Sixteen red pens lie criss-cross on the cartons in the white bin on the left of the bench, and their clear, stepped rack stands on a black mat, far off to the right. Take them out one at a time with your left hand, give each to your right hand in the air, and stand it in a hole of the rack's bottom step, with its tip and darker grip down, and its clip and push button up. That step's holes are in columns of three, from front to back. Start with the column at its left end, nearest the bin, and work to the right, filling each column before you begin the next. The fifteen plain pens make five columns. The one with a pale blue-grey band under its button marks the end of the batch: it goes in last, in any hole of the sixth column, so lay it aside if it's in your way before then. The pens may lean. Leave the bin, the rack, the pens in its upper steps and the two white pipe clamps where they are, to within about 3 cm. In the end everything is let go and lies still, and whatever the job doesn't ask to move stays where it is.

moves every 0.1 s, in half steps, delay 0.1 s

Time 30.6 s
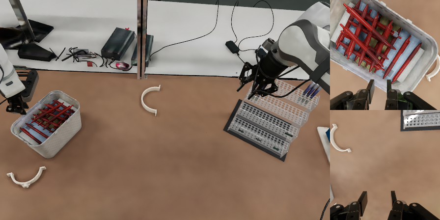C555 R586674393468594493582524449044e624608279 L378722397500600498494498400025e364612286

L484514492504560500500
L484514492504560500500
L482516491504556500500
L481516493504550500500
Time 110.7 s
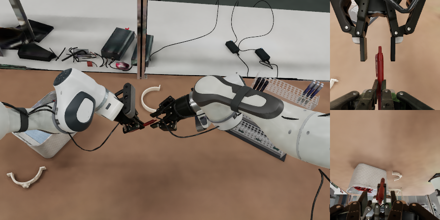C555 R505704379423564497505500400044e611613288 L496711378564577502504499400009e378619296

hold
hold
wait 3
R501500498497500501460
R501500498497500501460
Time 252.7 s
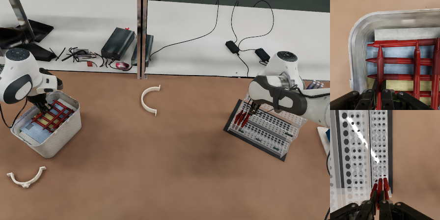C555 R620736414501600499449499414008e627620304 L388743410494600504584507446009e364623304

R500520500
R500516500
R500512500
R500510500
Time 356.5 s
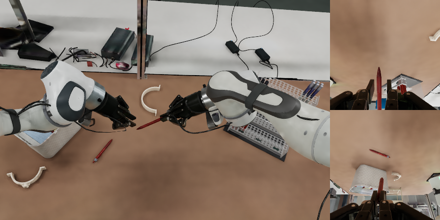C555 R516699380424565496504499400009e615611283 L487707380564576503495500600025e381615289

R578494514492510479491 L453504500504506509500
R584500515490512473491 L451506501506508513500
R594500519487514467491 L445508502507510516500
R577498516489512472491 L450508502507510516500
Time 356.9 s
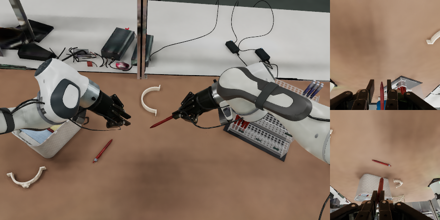C555 R529698382432574497498494400009e618609280 L482707381563578503497498600025e380614287

R579494520490512473491 L447512503508510519500
R583494524489514472491 L444514504508512521500
R595494529489516468491 L440516506508514521500
R576494529492514474491 L449514504508512519500
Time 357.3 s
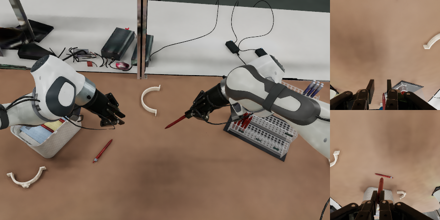C555 R541698383442581497491490401009e619608277 L476708383558581503502496600025e379614287

R576490532492514474491 L448512506508512519500
R581490532493516473491 L446514508507512520500
R591490536491518469491 L442516507508512521500
R574490533494514475491 L451512508508510519500
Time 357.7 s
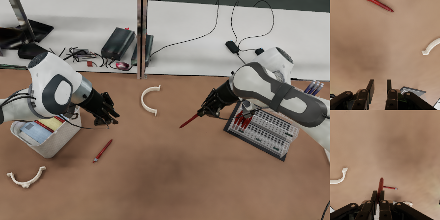C555 R552697385451587497484488402009e620608276 L471710384554584502506494600025e378614287

R577488535495514474491 L449512507508512519500
R583490536494516471491 L446512508507512520500
R594490538495520466491 L441514509507514520500
R574488535495516474491 L450510510506512517500
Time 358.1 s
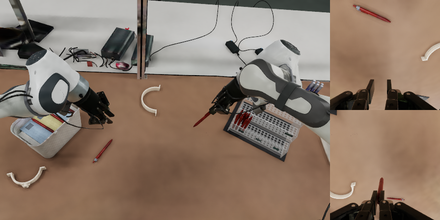C555 R565696388463593497475488404009e621608276 L464712385549587502511492599025e377614287

R577488535497516475491 L449510511508512519500
R585488537497518470491 L448510513507512520500
R596490542496520467491 L443512513507514523500
R578490537498516473491 L453508512506512517500
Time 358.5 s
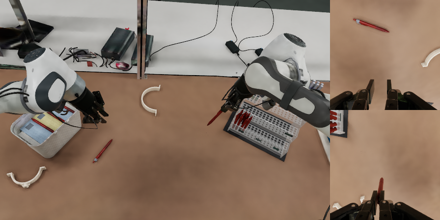C555 R575695390473596498468489406009e622608276 L459713386544590502515491598025e377613287

R579490540499518474491 L452506513506512517500
R585492542500518469491 L449506516505514519500
R596492546499520467491 L443508517505514522500
R577494542499518474491 L453506516506512517500
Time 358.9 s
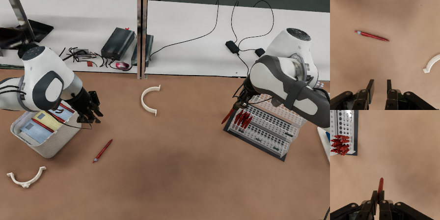C555 R587694392485599499460492409009e623608276 L453715387539592501520490597025e376613287

R577494546500516477491 L454506519506512517500
R585496549501514479491 L451508520505514519500
R596496553501512479491 L444510520505516522500
R580498550500510484491 L454508519506512517500
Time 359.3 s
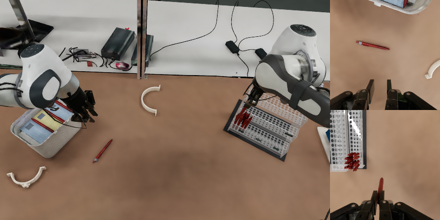C555 R598693394494600499453497412009e624608277 L448716388533594501525490596025e376614287

R581498551498508487491 L454510522506512517500
R585500553499504490491 L453512521505514519500
R594500557499502490491 L445514521504516521500
R579502555500500493491 L454510522503514518500
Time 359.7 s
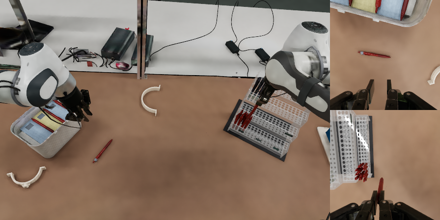C555 R611691397497600500449498414009e625608278 L441717389527596501531490595025e375614287

R584506555500498493491 L455510524503512518500
R587510557500498493491 L451512527505514519500
R596512558500498493491 L449516527504516521500
R579512555498498492491 L458514526503514518500
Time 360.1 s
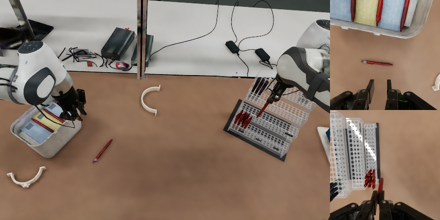C555 R622691400497600500449499414009e627609280 L435718391521598501536491593025e375614288

R562538556498498492491 L456516527503514518500
R545564557498496492491 L452516529502514520500
R538586560500496493491 L446518531503516523500
R527600563501496491491 L444520534503516523500
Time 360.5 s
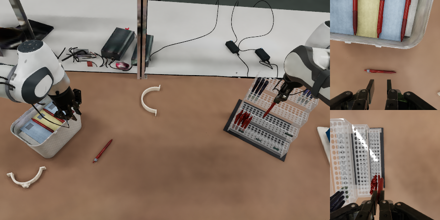C555 R628695402497600499448498414009e628610283 L430720391516599500541493591025e375614288

R519610558501498491491 L443520536503516523500
R511610551501498491491 L444520534501516522500
R509584543502498492491 L458516531501514517500
R505574538502498492491 L458514531502512515500
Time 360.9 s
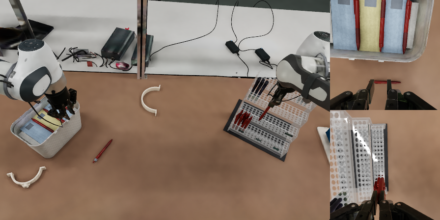C555 R630709407497600498449497414009e629612290 L423722393509600500547496588025e374615290

R503562537503496490491 L458514531502510515500
R503558534503496490491 L459512529502510515500
R503556534503498490491 L462512528501510514500
R504546533502498492491 L470510526502508513500
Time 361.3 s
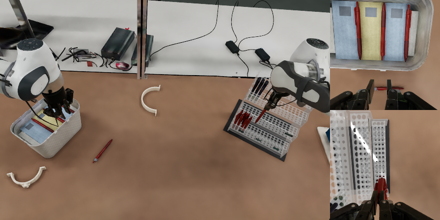C555 R629717408497600498449497414009e629614294 L418723395506600499550498587025e374615291

R505542531502498492491 L473510526502508513500
R505540531502498492491 L473510526503506511500
R505538531502498492491 L474510524501506510500
R505540531503498490491 L473510526501506510500
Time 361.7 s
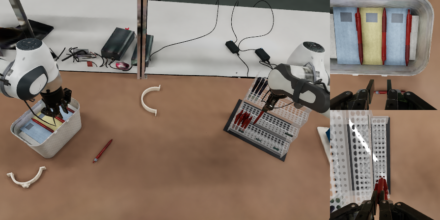C555 R629720409496600498449497414009e629615295 L416723396505600499551498586025e373615291

R505540531503498490491 L473510526501506510500
R505540531503498490491 L473510526501506510500
R504536528502500492491 L477508523503504511500
R507530527502500492491 L482506522503504511500
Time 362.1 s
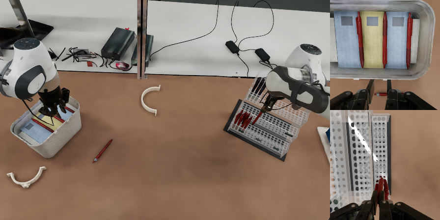C555 R628723410497600498449497414009e629615296 L414724396504600499551499586025e373615291

R507524527502500492491 L485506521503504511500
R507520527502500492491 L488506521502504508500
R508518526502500492491 L488506521502504508500
R508518526502500492491 L488506521502504508500
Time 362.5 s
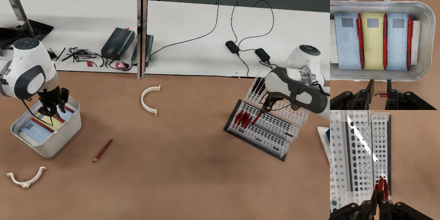C555 R628724410497600499450497414009e629616297 L413724397503600499552499586025e373616292

R506518525502500492491 L491506518502504508500
R504514521501500494491 L496504514501502505500
R502506515 L500502507
R503498511
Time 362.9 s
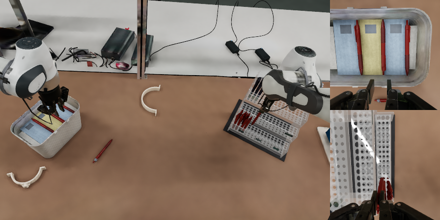C555 R629727412500600499450500413009e629617299 L411725399501600500554500584025e373616293

R503494507
R503494499 L500498496
R500496496 L500498496
R500498493 L499498497
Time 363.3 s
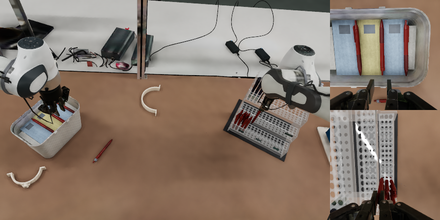C555 R629726414500600500450500414009e629617300 L412725399500600500554500584025e374617294

R500498493 L498498496
R500498493 L498498496
R500498493 L498498496
R499498495 L498498496
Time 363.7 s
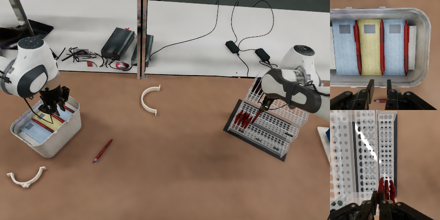C555 R629726413500600500450500414009e629617300 L412725399500600500553500585025e374617294

R500498496 L499498497
R499498497 L499498497
R499498497 L499498497
L499498497
L499498497
L499498497
L498498496
L498500496
L498500496
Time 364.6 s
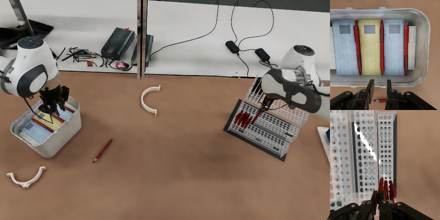C555 R629726413500600499450500414009e629617300 L412725399500600500553500585025e374617294

L498502496
L499502497
hold
hold
